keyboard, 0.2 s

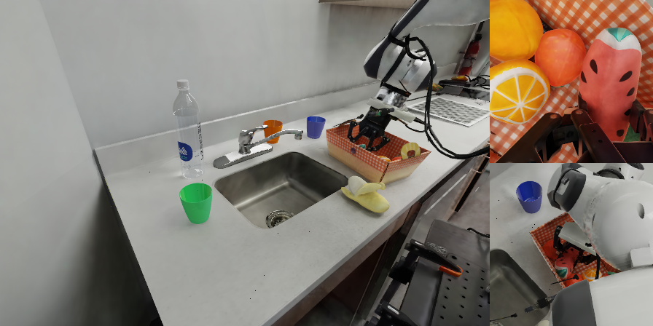R 384 392 734, -43 88 -21, -83 -30 46, 42. Camera 431, 0 51 86, 100 0 0

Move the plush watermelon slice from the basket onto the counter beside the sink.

> d1 r1 x40
